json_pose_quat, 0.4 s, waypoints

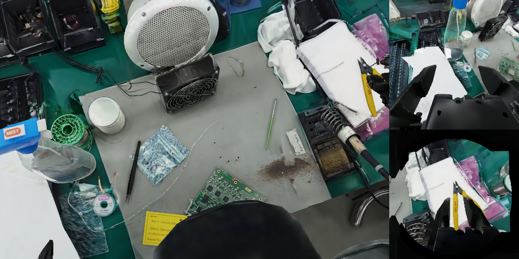R 274 -401 92, 68 -13 -72, -19 -98 0, 25. L 156 281 185, 77 -30 -57, -34 -94 4, 82. Camera 113 26 714, 25 -8 -96, -29 -96 0
{"right": {"position": [0.274, -0.401, 0.092], "rotation": [0.036, 0.923, -0.086, 0.372], "gripper": 0.025}, "left": {"position": [0.156, 0.281, 0.185], "rotation": [0.095, 0.875, -0.144, 0.453], "gripper": 0.082}}

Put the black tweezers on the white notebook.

{"right": {"position": [0.329, -0.271, 0.082], "rotation": [-0.028, 0.897, -0.111, 0.428]}}
